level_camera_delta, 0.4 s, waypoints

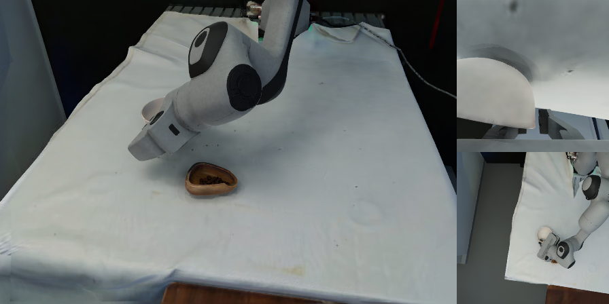R -162 463 703, -65 57 51, -48 21 -85, 13. Camera 516, -1 61 80, 100 1 0

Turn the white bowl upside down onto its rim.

R504490497492500485487
